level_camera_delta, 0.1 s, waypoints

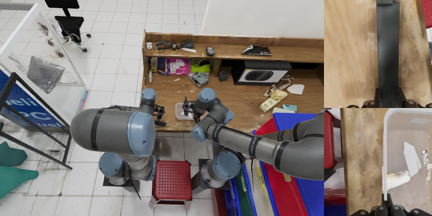R 228 960 513, 0 99 14, 2 -14 99, 3. L -77 1016 521, -7 100 4, -25 2 -97, 27. Camera 1034, 2 86 52, 100 -2 0

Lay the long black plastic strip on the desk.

R500515499500500500497 L500500499501500499473
